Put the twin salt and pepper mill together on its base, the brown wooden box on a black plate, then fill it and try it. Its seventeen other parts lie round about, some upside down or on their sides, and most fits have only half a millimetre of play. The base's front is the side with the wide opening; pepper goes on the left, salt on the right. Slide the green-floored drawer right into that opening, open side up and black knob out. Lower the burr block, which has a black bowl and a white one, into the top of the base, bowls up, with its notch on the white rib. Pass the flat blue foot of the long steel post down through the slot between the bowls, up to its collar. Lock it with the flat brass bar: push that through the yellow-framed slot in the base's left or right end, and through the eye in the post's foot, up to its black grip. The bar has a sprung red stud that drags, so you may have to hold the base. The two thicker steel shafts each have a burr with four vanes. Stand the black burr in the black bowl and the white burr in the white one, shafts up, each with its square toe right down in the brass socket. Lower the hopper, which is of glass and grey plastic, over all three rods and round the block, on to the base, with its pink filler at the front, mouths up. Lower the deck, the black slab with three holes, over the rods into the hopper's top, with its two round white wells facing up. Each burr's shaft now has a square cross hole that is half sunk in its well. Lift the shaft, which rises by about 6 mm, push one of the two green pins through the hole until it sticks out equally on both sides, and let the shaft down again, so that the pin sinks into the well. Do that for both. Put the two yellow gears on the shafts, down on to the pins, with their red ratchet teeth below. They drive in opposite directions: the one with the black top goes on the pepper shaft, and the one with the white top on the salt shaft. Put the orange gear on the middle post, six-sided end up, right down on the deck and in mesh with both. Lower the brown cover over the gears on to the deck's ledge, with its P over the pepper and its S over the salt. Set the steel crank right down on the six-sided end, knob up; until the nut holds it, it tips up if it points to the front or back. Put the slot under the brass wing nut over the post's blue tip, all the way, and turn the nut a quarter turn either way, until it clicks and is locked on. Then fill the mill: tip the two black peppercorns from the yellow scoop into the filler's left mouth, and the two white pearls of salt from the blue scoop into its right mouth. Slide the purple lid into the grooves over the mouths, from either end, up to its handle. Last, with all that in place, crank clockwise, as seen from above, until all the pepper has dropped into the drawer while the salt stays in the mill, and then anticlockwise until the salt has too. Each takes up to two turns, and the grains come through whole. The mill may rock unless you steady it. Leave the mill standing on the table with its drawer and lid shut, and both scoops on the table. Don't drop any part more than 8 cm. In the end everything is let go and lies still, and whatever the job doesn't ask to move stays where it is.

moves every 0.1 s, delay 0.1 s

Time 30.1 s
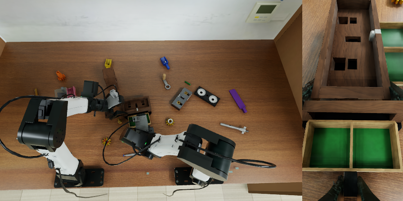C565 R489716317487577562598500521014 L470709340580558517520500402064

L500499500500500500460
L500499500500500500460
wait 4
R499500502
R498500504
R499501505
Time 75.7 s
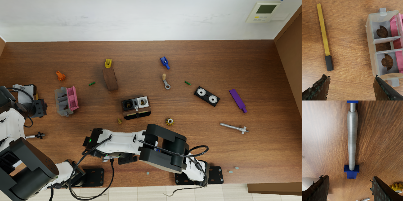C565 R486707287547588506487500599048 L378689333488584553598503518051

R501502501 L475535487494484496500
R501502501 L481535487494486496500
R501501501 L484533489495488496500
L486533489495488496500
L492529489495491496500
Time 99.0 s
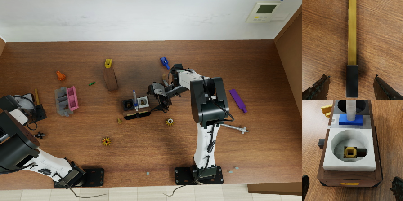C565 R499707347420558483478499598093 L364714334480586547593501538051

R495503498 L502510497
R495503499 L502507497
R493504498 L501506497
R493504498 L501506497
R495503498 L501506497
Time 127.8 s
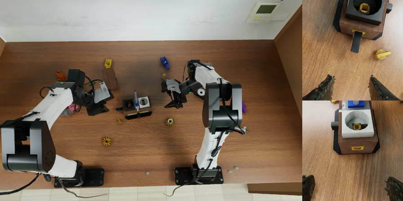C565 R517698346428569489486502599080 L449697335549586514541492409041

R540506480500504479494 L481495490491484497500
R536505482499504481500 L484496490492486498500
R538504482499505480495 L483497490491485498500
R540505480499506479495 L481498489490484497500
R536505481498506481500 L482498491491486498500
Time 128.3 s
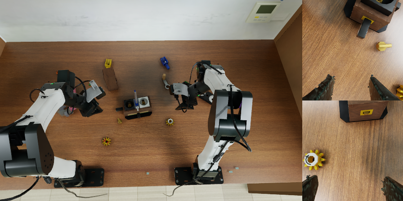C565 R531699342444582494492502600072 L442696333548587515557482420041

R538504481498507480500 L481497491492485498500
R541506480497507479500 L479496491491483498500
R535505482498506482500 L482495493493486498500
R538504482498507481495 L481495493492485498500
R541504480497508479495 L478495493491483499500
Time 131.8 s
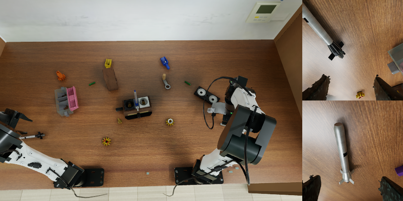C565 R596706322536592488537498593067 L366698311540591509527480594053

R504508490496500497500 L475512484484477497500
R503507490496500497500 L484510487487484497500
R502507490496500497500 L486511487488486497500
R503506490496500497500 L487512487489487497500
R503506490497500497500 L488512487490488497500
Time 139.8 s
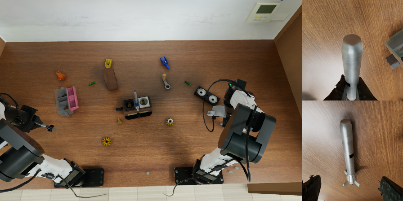C565 R598708319539591484537500593067 L383693313516598511537484591012

L536487507512518509490
L537488506512518509490
L537489506512518508490
L536490506512518508490
L536491507512517508490
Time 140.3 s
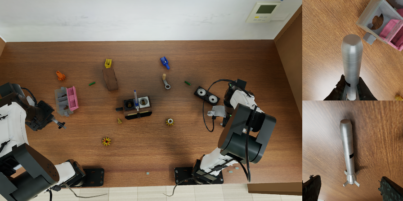C565 R598708319539591484537500593067 L397688318506597523563478575012

L536491506512517507490
L536492505512517507490
L535492505513517507490
L535493505513517507490
L535494505513516506490
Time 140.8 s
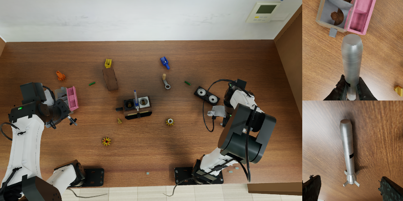C565 R598708319539591484537500593067 L412684323502592540583476551012

L534494505512516506490
L534495505512516505490
L534494505513516505490
L534495505514516505490
L533495505514516506490
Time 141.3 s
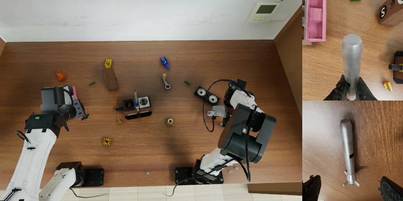C565 R598708319539591484537500593067 L427680328506582557594477524012

L533496505513516506490
L532497504513516505490
L532498505514516505490
L532498504514516505490
L533500504514516504490
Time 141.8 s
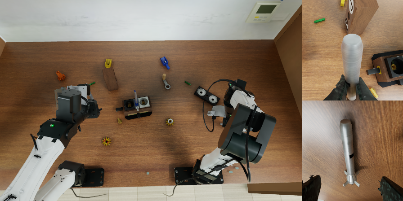C565 R598708319539591484537500593067 L443677333516569571598482496012

L533500505514516504490
L534502504514516504490
L535505504514517504490
L534511504514517504490
L534514504514517503490
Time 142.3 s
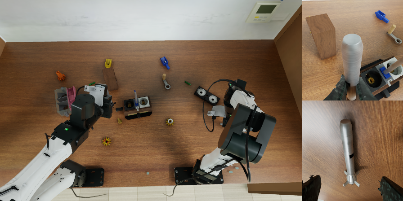C565 R598708319539591484537500593067 L459674338531550581595489470012

L534517502512517503490
L532518500510517503490
L523516497506513503490
L520516495505512502490
L518514496506511501490
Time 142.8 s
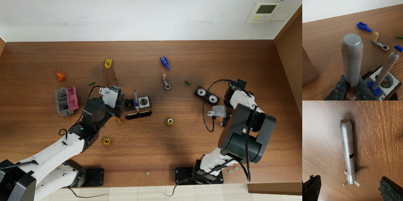C565 R598708319539591484537500593067 L470678342544536583589498454012

L517515496505511501490
L512515494502509501490
L508513492500507501490
L506511492500505500490
L504512493500505500490
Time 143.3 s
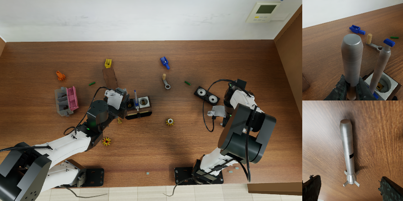C565 R598708319539591484537500593067 L475681343549531582585502448012

L503513493499504500490
L502513493499504500490
L502512494499504500490
L502510494499504500490
L502507493499504500490
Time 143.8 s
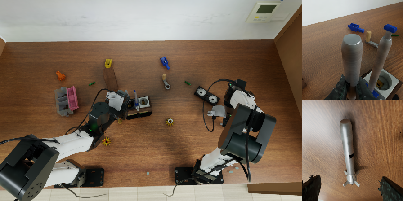C565 R598708319539591484537500593067 L476685343550531581585502447012

L502503493499503500490
L502502494500503499490
L502501494500503499490
L501502494499503499490
L501502495
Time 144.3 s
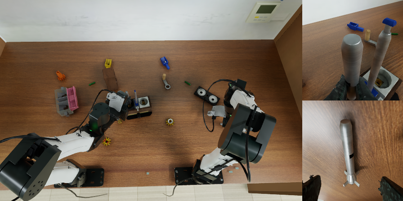C565 R598708319539591484537500593067 L476686343550531581584502446012

L501500496
L500499498
L499498499
L499498500
L499499501
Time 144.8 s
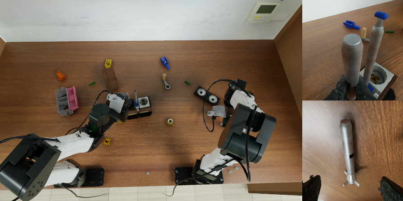C565 R598708319539591484537500593067 L476687341553531579583501444012

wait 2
L498501501
L496502502500498501490
L497502502
L497501502
L497501502
L497501502
L497501502
L497501502
L497501502
L498501501
L498501501
hold
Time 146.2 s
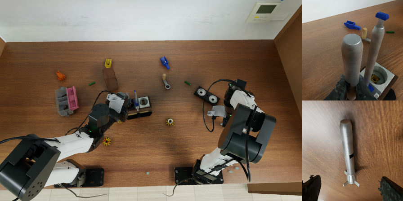C565 R598708319539591484537500593066 L476687341552531579583501445012

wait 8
L500502500
L500504500498500500490
L500507500498500501490
L501508500497501501490
L501510500497501501490
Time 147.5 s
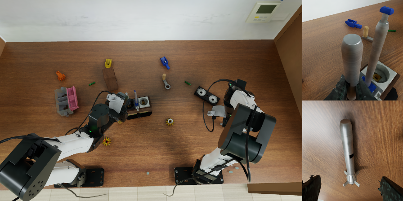C565 R598708319539591484537500593066 L476688342551532579584502445012

L501506500
L501506500
L501506500
L500506500
L501506500
L501506500
L501506500
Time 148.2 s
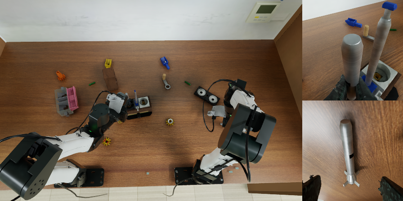C565 R598708319539591484537500593066 L476689342552533579583501445012

hold
hold
hold
hold
hold
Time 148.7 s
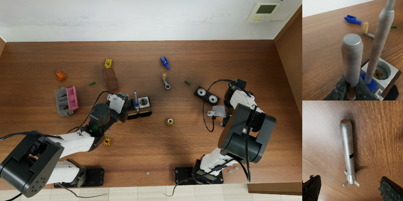C565 R598708319539591484537500593066 L476690342552534578583501445012

L500502500499500500490
L501505499498500501490
L501508499
L501507499498500501490
L502506499
L502504500
L502503500
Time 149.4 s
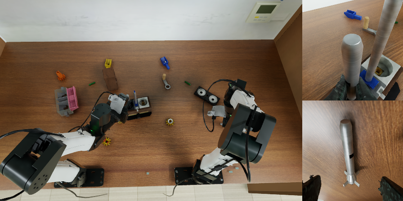C565 R598708319539591484537500593066 L476693342551537577583501445012

L502503499
L502503498
L502503498
L501503498
L501503499
L501503499
L501503498
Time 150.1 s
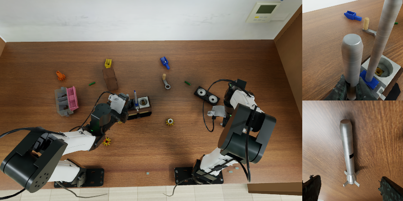C565 R598708319539591484537500593066 L476692342551536578583501445012

L501503498
L501503498
L501503498
L500503499
L499503499
L500501500
L501500500
L501499500500500500523
L501499501500500500523
L501498501500500499518
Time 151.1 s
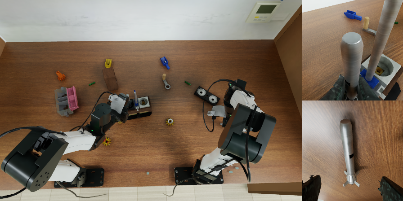C565 R598708319539591484537500593066 L476694342551538577583501445025

L501493502
L502492502502500498500
L502492501
L502492501
L502492501
L501492502
L501492502
L501494502
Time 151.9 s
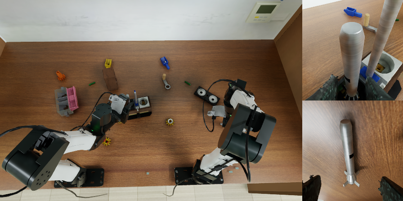C565 R598708319539591484537500593066 L476694342551538577583501445034

L501495501
L501497501
L501497501
L501498501
L500498501
